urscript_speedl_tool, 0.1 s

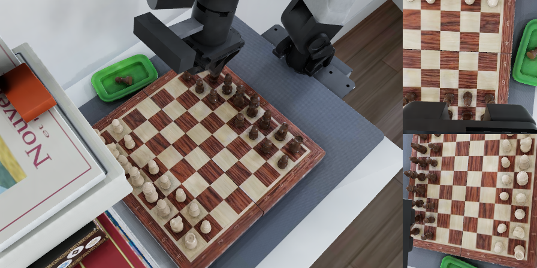R 20 517 384, -20 96 -19, -67 0 74, 11. Camera 573, 0 89 45, 100 1 0

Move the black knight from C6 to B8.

speedl(in_tool([0.000, -0.006, -0.026, 0.00, 0.00, 0.00]), a=5)
rq_move(166)
